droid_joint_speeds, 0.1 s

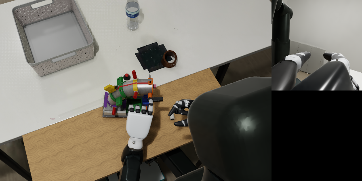R joints -22 -48 36 -28 32 -13 12, 277 -55 272, -22 94 27, 96 15 25, 24, tips -21 53 216, -14 93 210, -21 60 145, -42 70 137, -64 81 133. L joints -15 0 -28 11 99 5 54, 405 -45 172, 62 -78 1, 3 4 100, 11, tips 25 102 182, 18 136 181, 26 99 132, 45 106 120, 66 117 112. Camera -4 184 1107, 44 -18 -88, -38 -93 0

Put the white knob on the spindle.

[-0.03, 0.10, -0.30, 0.04, -0.42, 0.00, 0.51, 0.68, 0.000, 0.000, 0.000, 0.000, 0.000, 0.000, 0.000, 0.000, 0.000, 0.000, 0.000, 0.000, 0.000, 0.000, 0.000, 0.00, 0.00, 0.00, 0.00, 0.00, 0.00, 0.00, 1.00, 0.000, 0.000, 0.000, 0.000, 0.000, 0.000, 0.000, 0.000, 0.000, 0.000, 0.000, 0.000, 0.000, 0.000, 0.000]
